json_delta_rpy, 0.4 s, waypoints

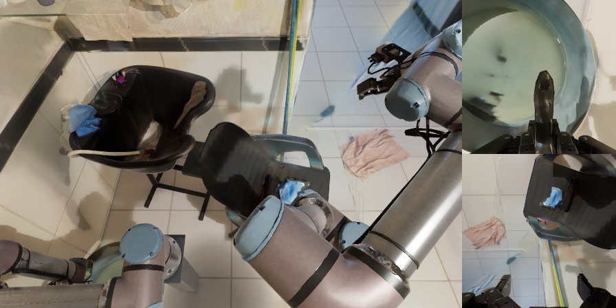R 373 -368 1119, 45 2 -90, 1 100 2, 88. L -73 768 315, 35 2 -94, -7 100 -1, 23. Camera -189 37 1689, 54 2 -84, 1 -100 -2

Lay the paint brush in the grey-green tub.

{"left": {"position": {"x": 3.1, "y": -36.8, "z": -199.8}, "rotation": {"roll": 0.2, "pitch": 3.8, "yaw": 0.0}, "grip": 0.00}}
